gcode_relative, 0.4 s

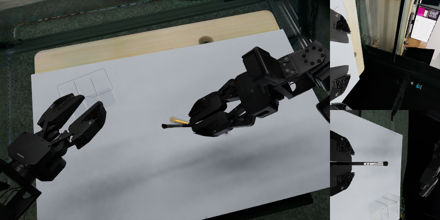R 362 -80 168, -1 78 -62, 100 3 2, 6. L 431 128 224, 71 -68 -18, -61 -72 33, 42. Camera 169 34 718, 40 -9 -91, -22 -98 0

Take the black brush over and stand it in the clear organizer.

T1 G91 G1 X34.7 Y30.0 Z20.0 A11.9 B3.4 C-9.5 S0.0
T2 G91 G1 X-28.8 Y-60.9 Z1.2 A-11.1 B0.0 C-17.2 S40.8
